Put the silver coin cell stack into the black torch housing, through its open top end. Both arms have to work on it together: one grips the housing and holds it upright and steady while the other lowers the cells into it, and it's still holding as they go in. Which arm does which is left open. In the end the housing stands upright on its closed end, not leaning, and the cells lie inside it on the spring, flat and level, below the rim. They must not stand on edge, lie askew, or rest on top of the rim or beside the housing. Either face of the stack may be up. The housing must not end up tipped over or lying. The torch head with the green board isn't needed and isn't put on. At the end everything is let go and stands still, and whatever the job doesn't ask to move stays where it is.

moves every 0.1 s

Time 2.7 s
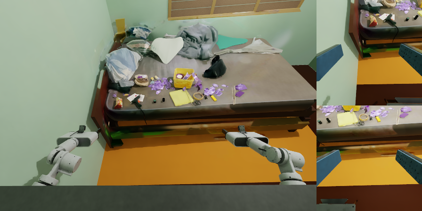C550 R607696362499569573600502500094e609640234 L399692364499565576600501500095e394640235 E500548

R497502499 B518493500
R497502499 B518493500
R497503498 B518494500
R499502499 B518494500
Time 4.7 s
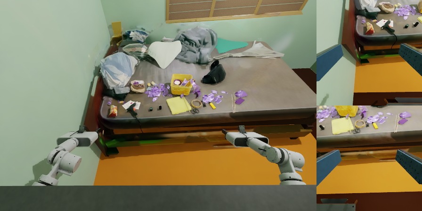C550 R607696362499569573600502500094e609640234 L399692364499565576600501500095e394640235 E500548

B518494500
B517494500
B517493500
B517493500
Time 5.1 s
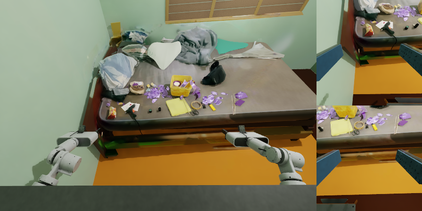C550 R607696362499569573600502500094e609640234 L399692364499565576600501500095e394640235 E500548

B518493500
B518493500
B518493500
B518493500
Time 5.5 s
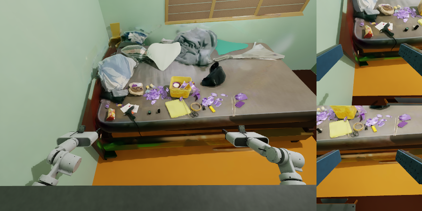C550 R607696362499569573600502500094e609640234 L399692364499565576600501500095e394640235 E500548

B518493500
B518493500
B518493500
B518493500
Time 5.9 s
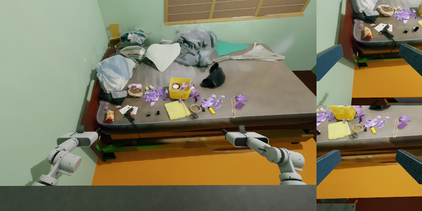C550 R607696362499569573600502500094e609640234 L399692364499565576600501500095e394640235 E500548

B518493500
B518493500
B518493500
B518494500
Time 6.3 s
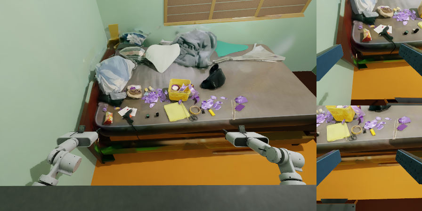C550 R607696362499569573600502500094e609640234 L399692364499565576600501500095e394640235 E500548

B518494500
B517494500
B517493500
B517493500
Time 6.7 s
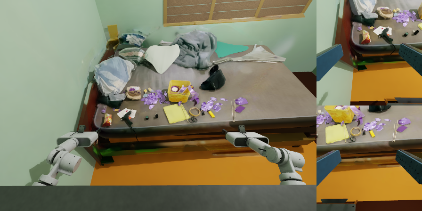C550 R607696362499569573600502500094e609640234 L399692364499565576600501500095e394640235 E500548

B518493500
B518493500
B518493500
B518493500
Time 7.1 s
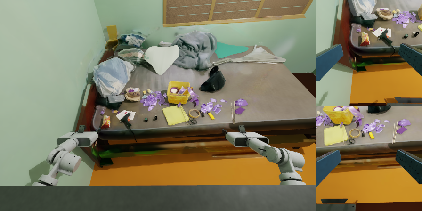C550 R607696362499569573600502500094e609640234 L399692364499565576600501500095e394640235 E500548

B518493500
B518493500
B518493500
B518493500
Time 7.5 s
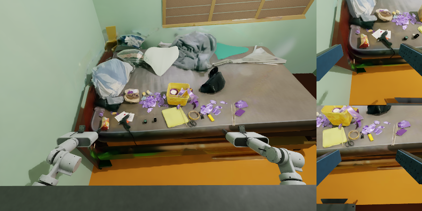C550 R607696362499569573600502500094e609640234 L399692364499565576600501500095e394640235 E500548

B518493500
B518493500
B518493500
B518494500
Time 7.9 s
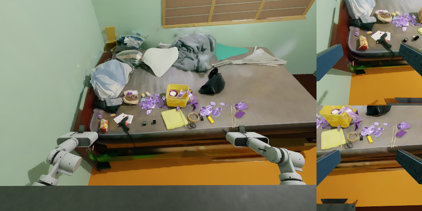C550 R607696362499569573600502500094e609640234 L399692364499565576600501500095e394640235 E500548

B518494500
B517494500
B517493500
B517493500
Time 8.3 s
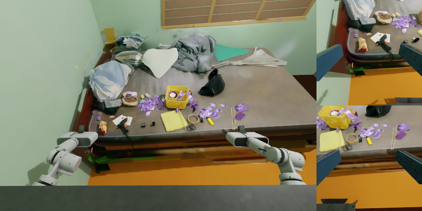C550 R607696362499569573600502500094e609640234 L399692364499565576600501500095e394640235 E500548

B518493500
B518493500
B518493500
B518493500
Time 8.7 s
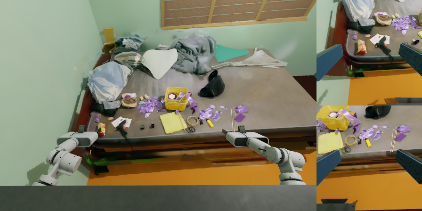C550 R607696362499569573600502500094e609640234 L399692364499565576600501500095e394640235 E500548

B518493500
B518493500
B518493500
B518493500
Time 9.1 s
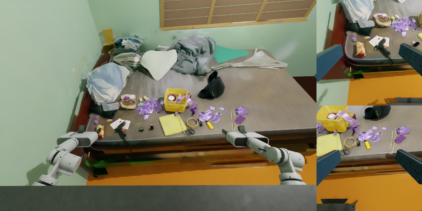C550 R607696362499569573600502500094e609640234 L399692364499565576600501500095e394640235 E500548

B518493500
B518493500
B518493500
B518494500
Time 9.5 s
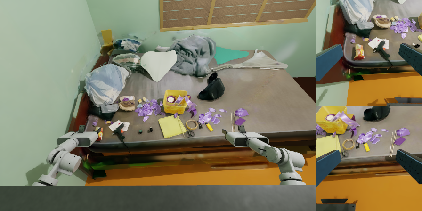C550 R607696362499569573600502500094e609640234 L399692364499565576600501500095e394640235 E500548

B518494500
B517494500
B517493500
B517493500
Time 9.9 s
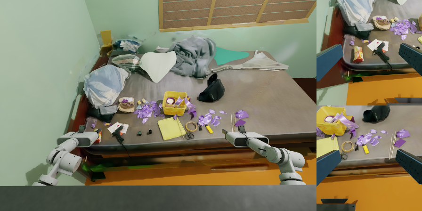C550 R607696362499569573600502500094e609640234 L399692364499565576600501500095e394640235 E500548

B518493500
B518493500
B518493500
B518493500
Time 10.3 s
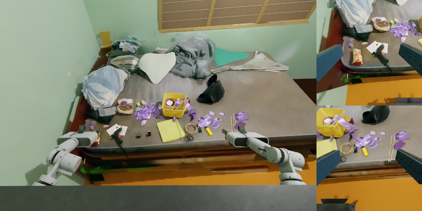C550 R607696362499569573600502500094e609640234 L399692364499565576600501500095e394640235 E500548

B518493500
B518493500
B518493500
B518493500
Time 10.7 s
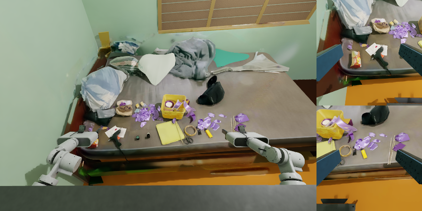C550 R607696362499569573600502500094e609640234 L399692364499565576600501500095e394640235 E500548

B518493500
B518493500
B518493500
B518493500
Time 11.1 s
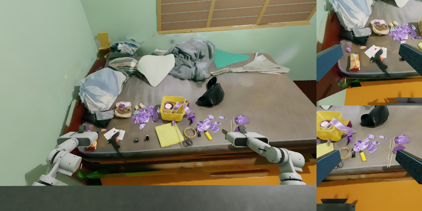C550 R607696362499569573600502500094e609640234 L399692364499565576600501500095e394640235 E500548

B518494500
B518494500
B518494500
B517493500
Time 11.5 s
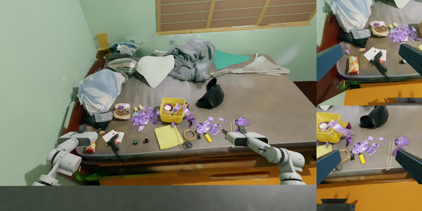C550 R607696362499569573600502500094e609640234 L399692364499565576600501500095e394640235 E500548

B517493500
B517493500
B518493500
B518493500
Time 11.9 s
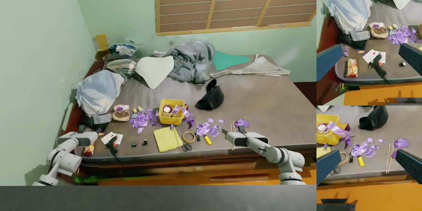C550 R607696362499569573600502500094e609640234 L399692364499565576600501500095e394640235 E500548

B518493500
B518493500
B518493500
B518493500
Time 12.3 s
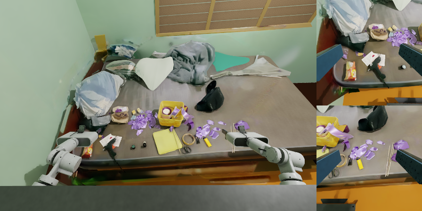C550 R607696362499569573600502500094e609640234 L399692364499565576600501500095e394640235 E500548

B518493500
B518493500
B518493500
B518493500
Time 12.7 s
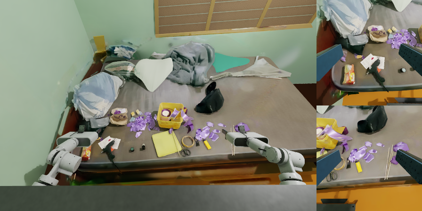C550 R607696362499569573600502500094e609640234 L399692364499565576600501500095e394640235 E500548

B518494500
B518494500
B518494500
B517493500
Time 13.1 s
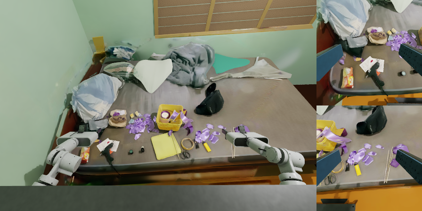C550 R607696362499569573600502500094e609640234 L399692364499565576600501500095e394640235 E500548

B517493500
B517493500
B518493500
B518493500
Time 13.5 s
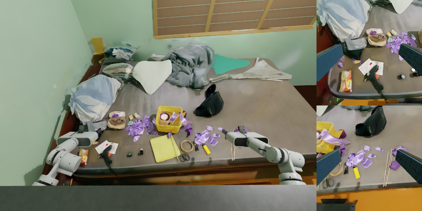C550 R607696362499569573600502500094e609640234 L399692364499565576600501500095e394640235 E500548

B518493500
B518493500
B518493500
B518493500
